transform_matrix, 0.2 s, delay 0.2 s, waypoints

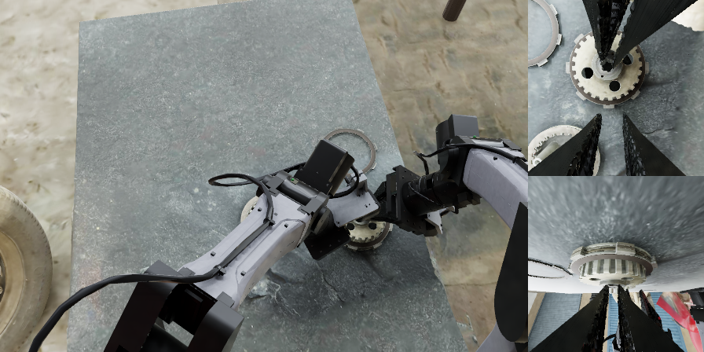R 337 -201 44, 16 61 -78, -96 27 1, 15. L 315 -125 42, 9 -38 -92, -96 -27 2, 29. Camera 58 34 808, 44 -8 -89, -17 -98 0
right matrix: -0.214 -0.964 0.160 0.337 -0.748 0.267 0.607 -0.201 -0.628 0.011 -0.778 0.044; gripper: 0.015
left matrix: 0.260 -0.962 0.086 0.315 -0.885 -0.273 -0.378 -0.125 0.387 0.023 -0.922 0.042; gripper: 0.029

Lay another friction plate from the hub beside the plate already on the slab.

right matrix: -0.215 -0.965 0.151 0.337 -0.748 0.262 0.609 -0.201 -0.628 0.018 -0.778 0.044
left matrix: 0.277 -0.954 0.113 0.322 -0.873 -0.299 -0.387 -0.134 0.403 0.008 -0.915 0.025
